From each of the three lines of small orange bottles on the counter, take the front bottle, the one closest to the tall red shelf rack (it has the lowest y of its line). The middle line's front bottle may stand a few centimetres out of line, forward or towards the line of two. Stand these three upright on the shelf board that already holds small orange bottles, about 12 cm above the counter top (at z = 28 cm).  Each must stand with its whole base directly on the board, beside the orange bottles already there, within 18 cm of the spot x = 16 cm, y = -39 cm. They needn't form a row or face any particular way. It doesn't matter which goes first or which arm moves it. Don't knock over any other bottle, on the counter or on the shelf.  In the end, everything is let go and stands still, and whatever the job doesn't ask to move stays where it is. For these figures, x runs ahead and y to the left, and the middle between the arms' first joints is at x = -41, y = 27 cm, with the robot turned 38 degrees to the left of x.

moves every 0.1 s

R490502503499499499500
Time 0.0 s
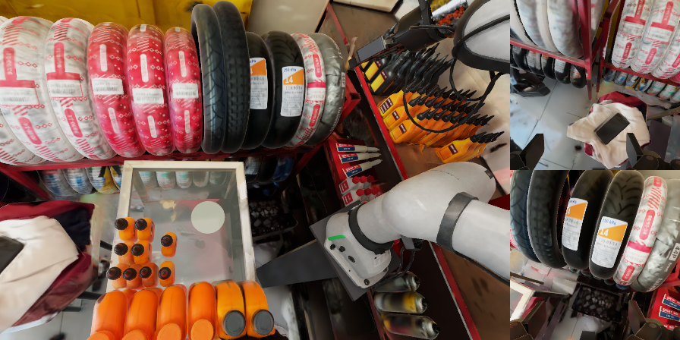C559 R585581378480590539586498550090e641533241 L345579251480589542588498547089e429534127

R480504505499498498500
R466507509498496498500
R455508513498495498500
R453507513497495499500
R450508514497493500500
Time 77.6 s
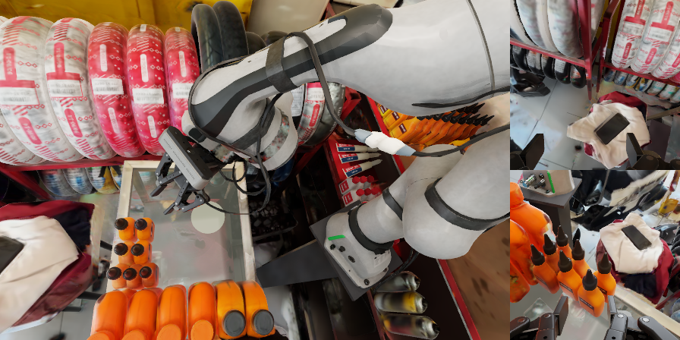C559 R476635296443569456434492575047e593510299 L345579251480589542588498547089e429534127

hold
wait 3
R498503498
R496505497
R491511493
R487516491
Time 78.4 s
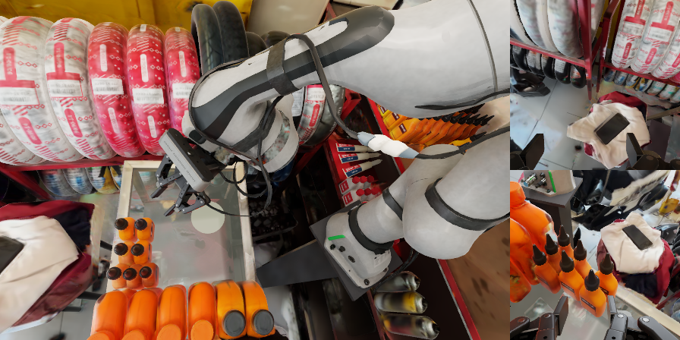C559 R476636295443570457434492575047e592510299 L345579251480589542588498547089e429534127

R482523488
R477529487
R472531487
R469532489
R469530491
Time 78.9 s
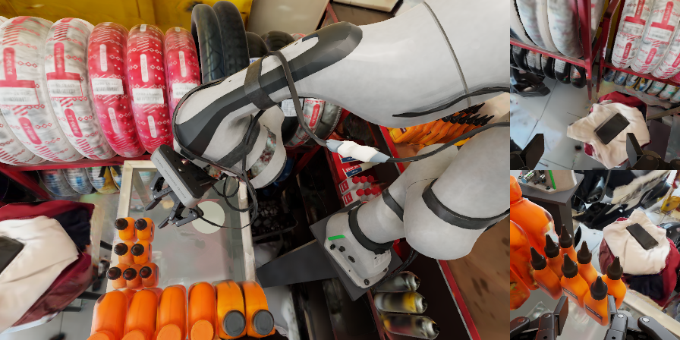C559 R473642290443570457434493575047e586512300 L345579251480589542588498547089e429534127

R471528493
R473525494
R475523495
R477520496
R479518496
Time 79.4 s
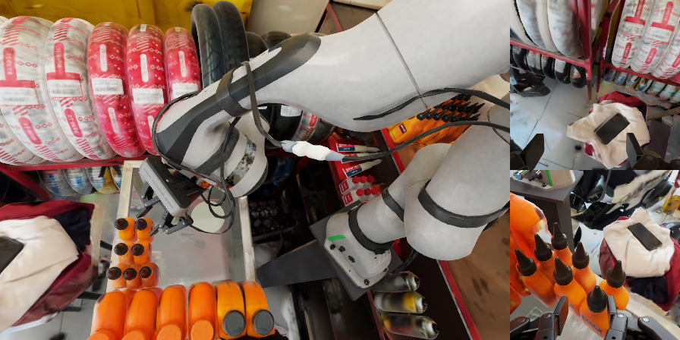C559 R468647287443570456434493575047e579516303 L345579251480589542588498547089e429534127

R481516498
R483515499
R485513500
R487512501
R488511501
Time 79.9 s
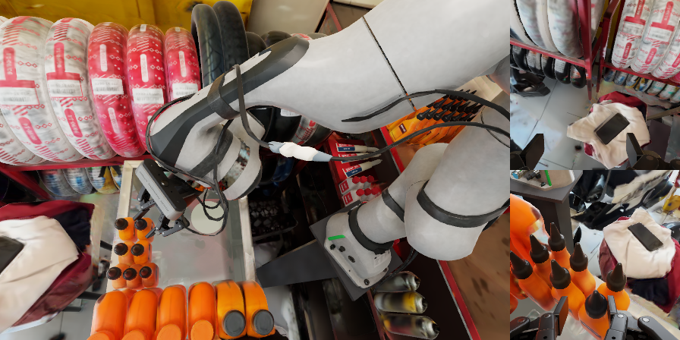C559 R467649286443570456434493575047e576517304 L345579251480589542588498547089e429534127

R488510501
R490510501
R492509501
R496506500
R498502500
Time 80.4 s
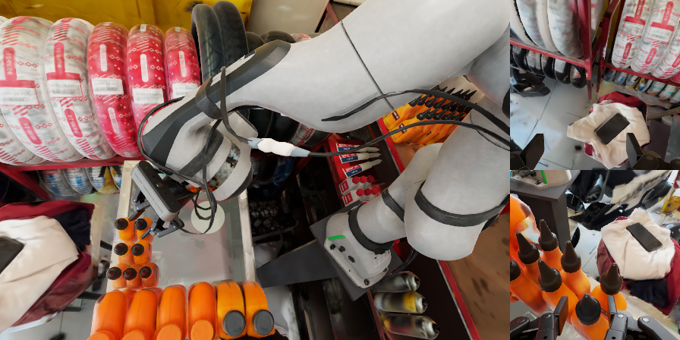C559 R464652286443570456434493575047e572519306 L345579251480589542588498547089e429534127

R500498500500501500460
R502496501500501500460
R502496500500500500460
R503496500500500500473
R503496500500500500475
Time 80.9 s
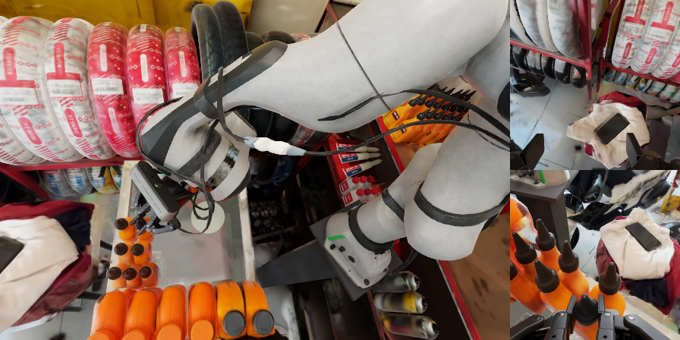C559 R463652286443570457435493575026e572520306 L345579251480589542588498547089e429534127

R503496500500500500475
R503496500500500500475
R503496500
R503496500
R503497500
R503498499
R504496500
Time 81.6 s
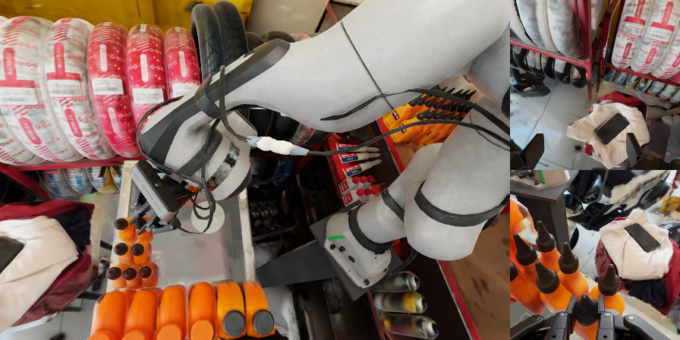C559 R463651286442569457435492575026e573519305 L345579251480589542588498547089e429534127

R504494501
R505486503
R506480505
R510471509
R514464512
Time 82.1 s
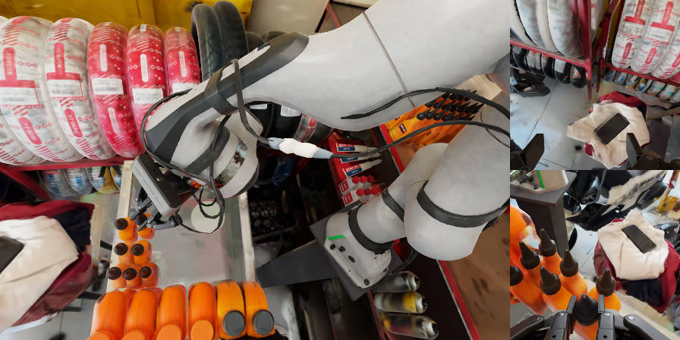C559 R464645288442570458436492576026e578516303 L345579251480589542588498547089e429534127

R518458514
R520454516
R517466511
R513480507
R509494502
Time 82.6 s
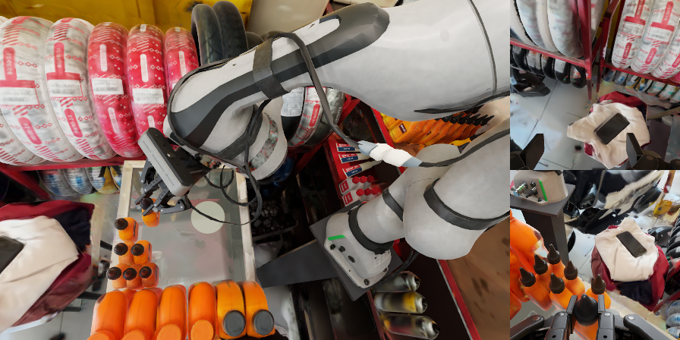C559 R469632292441569459436491577026e590511299 L345579251480589542588498547089e429534127

R505502501498497499490
R502505501498497499490
R500503502
R498502503
R497502501
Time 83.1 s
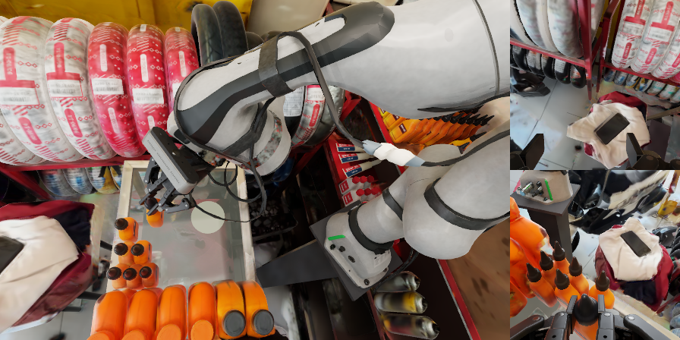C559 R470632292442569457435493575026e591510299 L345579251480589542588498547089e429534127

R497502500
R496502499
R496502499
R496501500
R496500500
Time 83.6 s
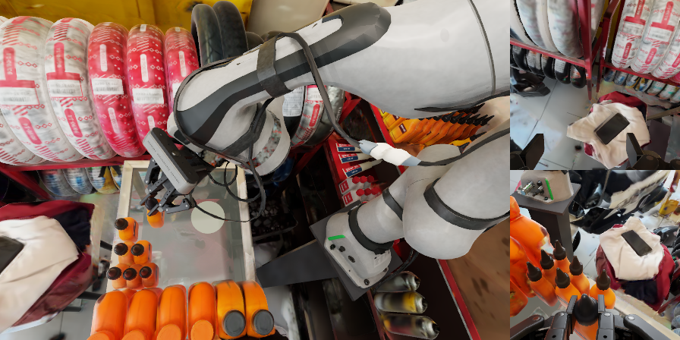C559 R471633292443569456434493575026e591510299 L345579251480589542588498547089e429534127

R496499500
R497499500
R498499500
hold
hold
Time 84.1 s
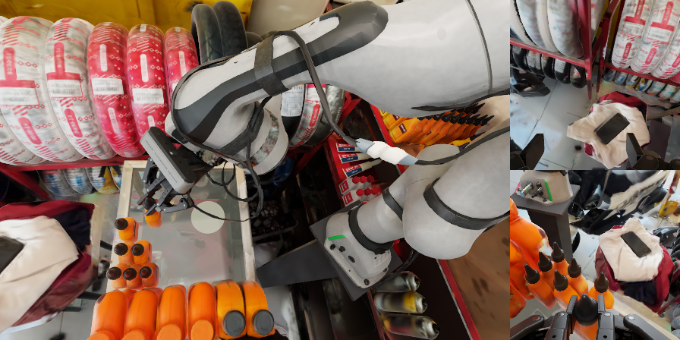C559 R470632292442569456434493575026e591510299 L345579251480589542588498547089e429534127

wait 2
R503495509501503499490
R507490518501507499490
R515479533502513498490
R523469544502519498490
R531463546503520498490
R538462542503520498490
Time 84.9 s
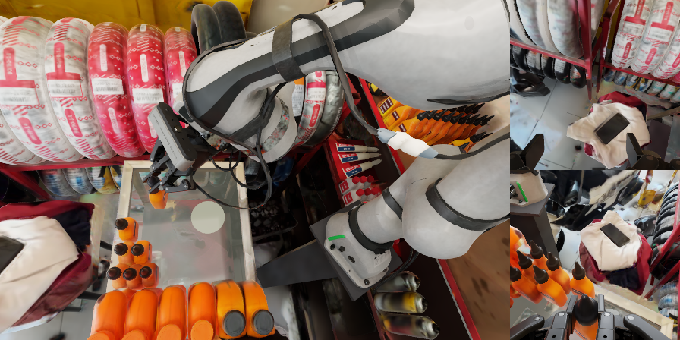C559 R471627305438571467448494585026e596509297 L345579251480589542588498547089e429534127

R542464538503520498490
R544468536503520498490
R544471536502520498490
R543473536502519499490
R543474537502519499490
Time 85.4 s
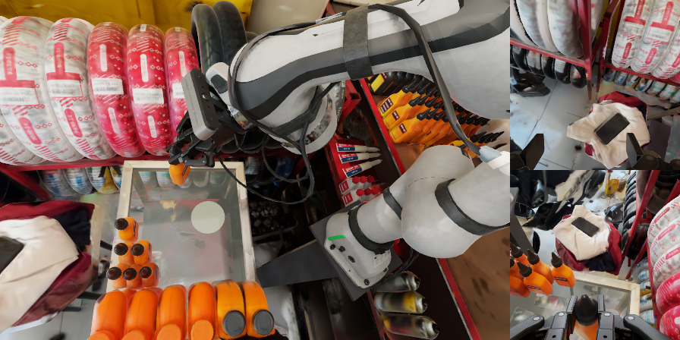C559 R481617318433573483470494595026e611507289 L345579251480589542588498547089e429534127

R543475538502520499490
R543476538502520500490
R544477537502520501490
R545477537502520501490
R544478536502520501490
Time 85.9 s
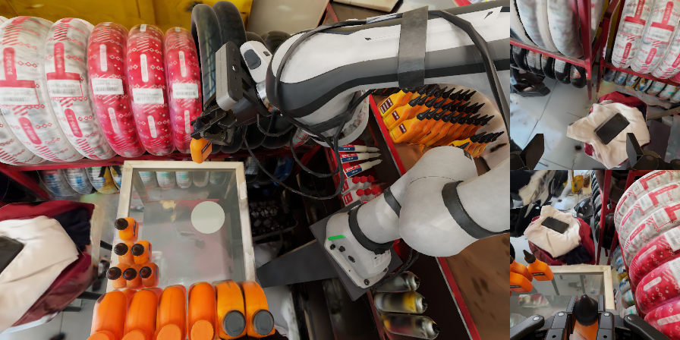C559 R492609332432573500493494600026e622508281 L345579251480589542588498547089e429534127

R545478537502520501490
R545479536502520501490
R544481535502520501490
R545481534503520501490
R545482534503521501490
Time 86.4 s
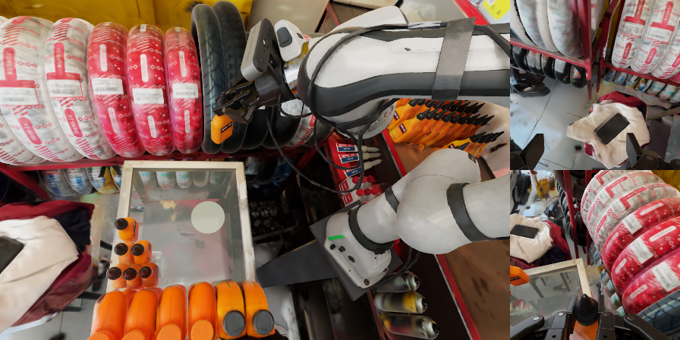C559 R503603346433573515517495598026e629511272 L345579251480589542588498547089e429534127

R543483532503520501490
R544483533503521501490
R546483533504522501490
R543485530503520500490
R545486530503520500490
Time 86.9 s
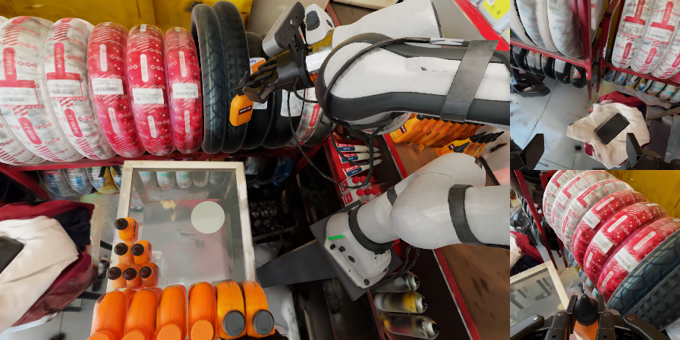C559 R514597358438572531541495591026e631516260 L345579251480589542588498547089e429534127

R546486530503521500490
R543487526503519500490
R545488526503521499490
R547487526502522499490e482536446
R543489522502520499490
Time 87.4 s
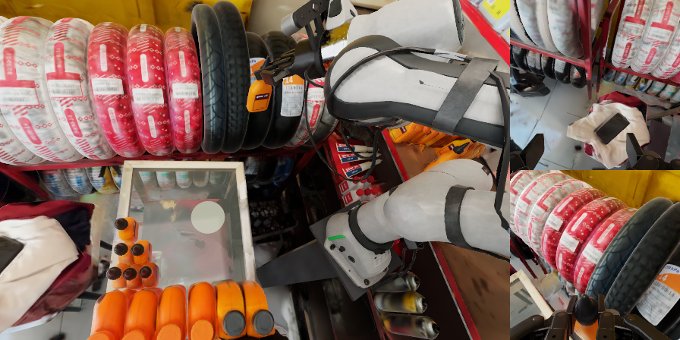C559 R525593369447572545561495579026e627522249 L345579251480589542588498547089e429534127

R547489523503521499490
R550489524503523499490
R544491519503520499490
R548491519503521498490
R551491519503523498490
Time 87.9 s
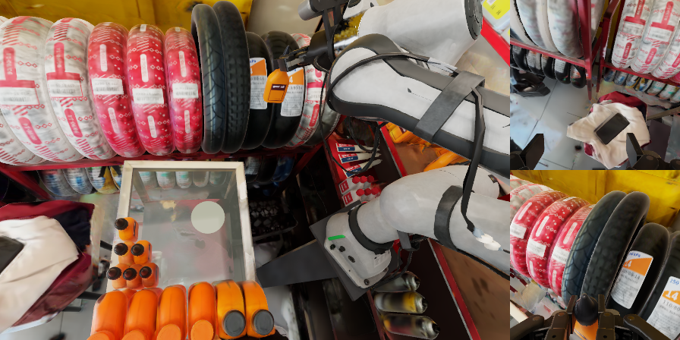C559 R537590377460573555578496563026e618529239 L345579251480589542588498547089e429534127

R545492515503520498490
R549492515503522498490e466544463
R553493515503524498490e462547465
R546494512503520498490
R551493512504522497490
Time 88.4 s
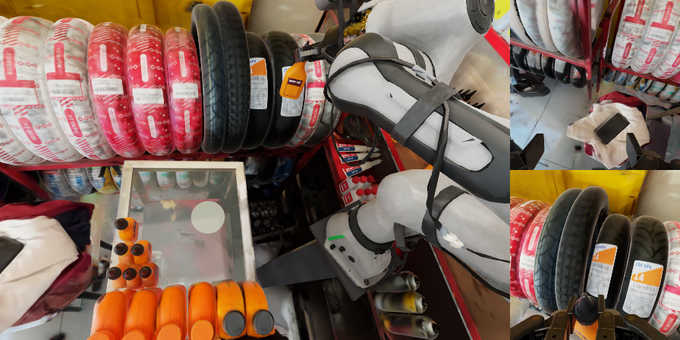C559 R550588383474573563591496542026e608538232 L345579251480589542588498547089e429534127

R554493511504524497490
R546494508504520498490
R551495507504522498490
R556495507503524498490
R548496505503520497490
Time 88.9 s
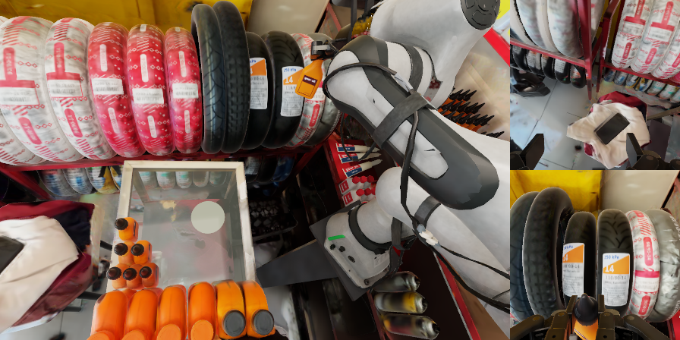C559 R562588386490574567598496519026e598545228 L345579251480589542588498547089e429534127

R553496504503522497490e461546486
R556497503504525497490e458548489
R549496502504521497490
R553495501504523496490
R556496499504524497490
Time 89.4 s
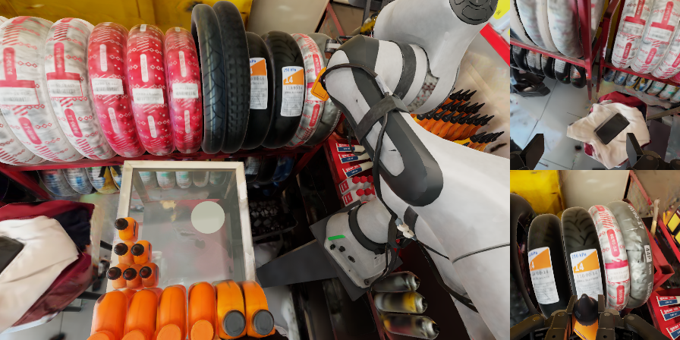C559 R576588388507574567600495496026e587553227 L345579251480589542588498547089e429534127

R548497498504520497490
R552497497504522497490
R556498496503524497490
R549498495503520497490
R553498494503522496490
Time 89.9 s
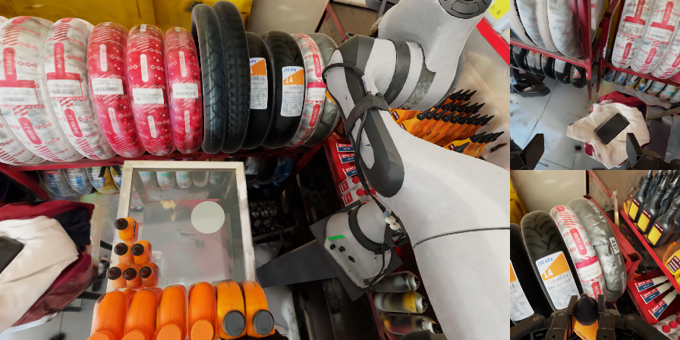C559 R589589388522574563596495472026e578559228 L345579251480589542588498547089e429534127

R556498492503525496490
R547498492503520496490e478526504
R550497490503522496490e477525506
R552498487503524497490
R542499488503519498490
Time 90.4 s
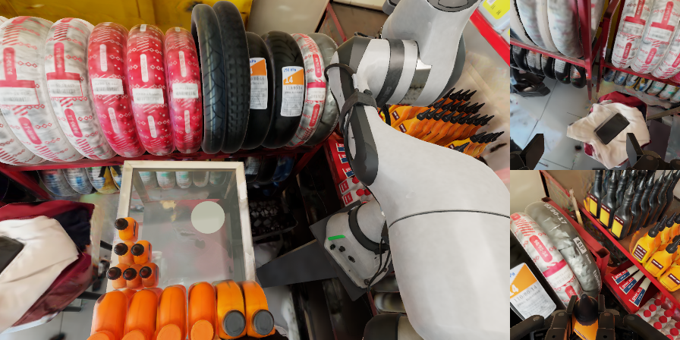C559 R603591386538575555586494449026e571562232 L345579251480589542588498547089e429534127

R547498486502521497490
R552499484502524497490
R544498486502520496490e480517509
R546498484502522496490e479516512
R548500482502524496490
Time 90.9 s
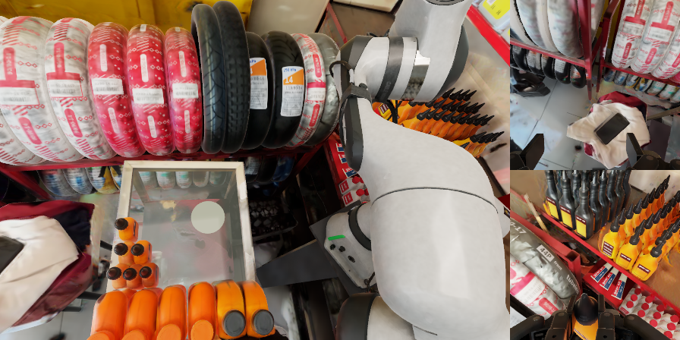C559 R616592382550575544571493430026e564564236 L345579251480589542588498547089e429534127

R538500484502519497490
R543502484502520497490
R547503481501522497490e477509520
R542502482501520497490e481507516
R544505481501521497490
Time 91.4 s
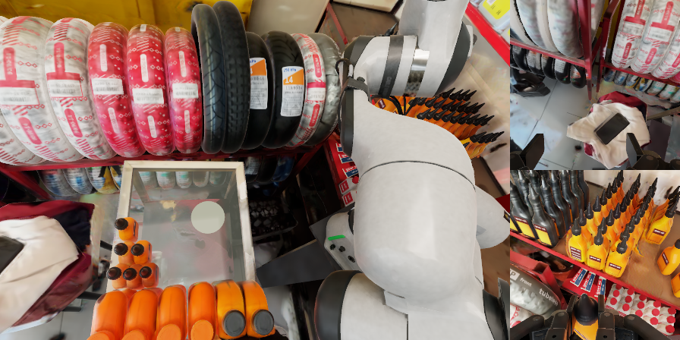C559 R628594378559574531552493415026e558564242 L345579251480589542588498547089e429534127

R546509481501522497490
R542510483500519497490
R545512482500520497490e479498528
R547514481500521497490e479494532
R543514482500519498490
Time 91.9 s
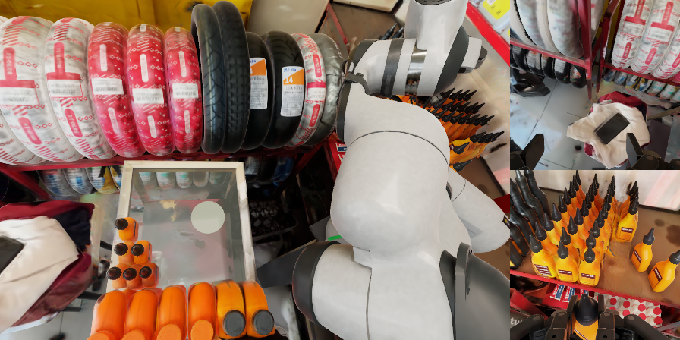C559 R641597372567573516530494405026e551564251 L345579251480589542588498547089e429534127

R545517483499519498490
R547518484499520498490
R547517485500519497490
R549518485500519497490
R550518484500519497490
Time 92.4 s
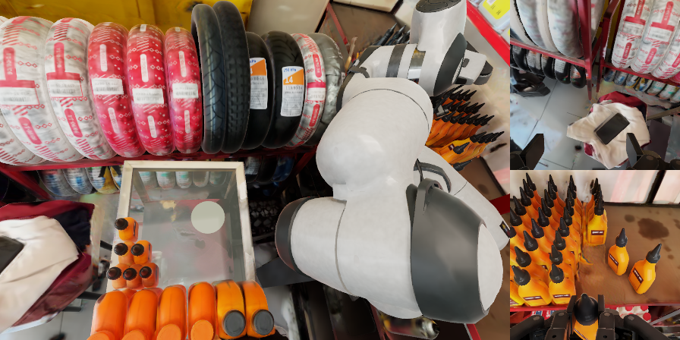C559 R656603367570572500507493400026e545560266 L345579251480589542588498547089e429534127

R548518484500518497490
R549519483500518498490
R550519483500518498490
R548518484500518498490
R546517486500516499490
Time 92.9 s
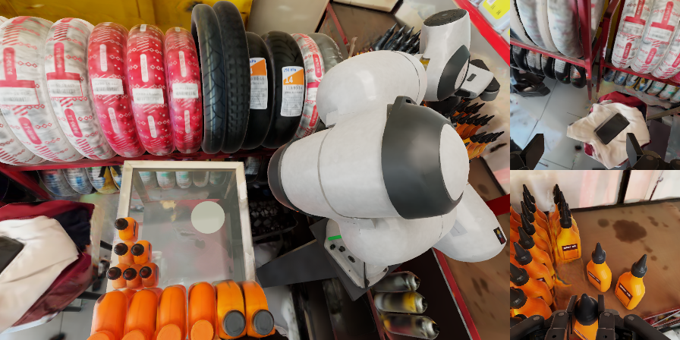C559 R672609361570570484484493401026e541555286 L345579251480589542588498547089e429534127

R541515489500513499490
R536513492500510499490
R526510494500507500490
R518512496500504500490
R513513497e503498520
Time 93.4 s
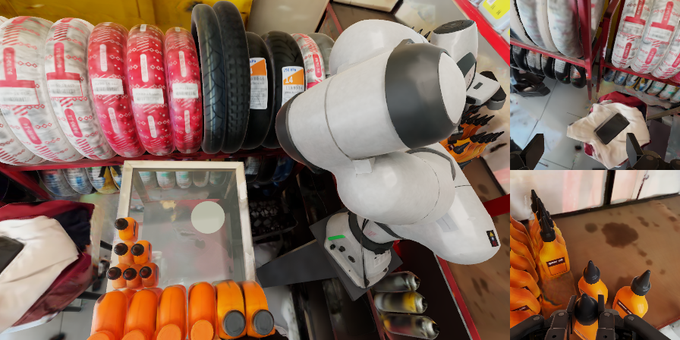C559 R682613358568569476474492404026e543550302 L345579251480589542588498547089e429534127

R510515497e502500516
R509514496
R509513496502502499490
R508513495502502500490
R508514495503502500490
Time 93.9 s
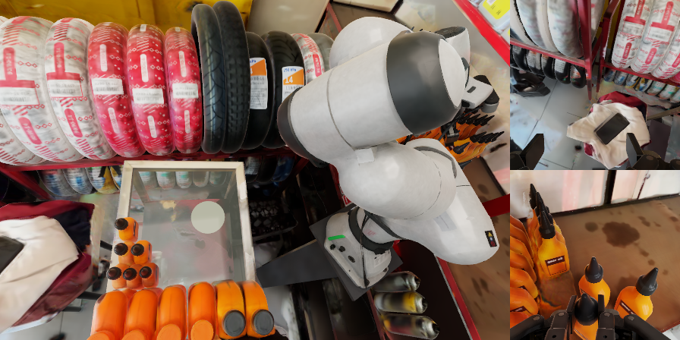C559 R683617358569568475474491404026e544550305 L345579251480589542588498547089e429534127

R507515495503502500490
R507513495503502500490
R506510494
R506507493
R506506493
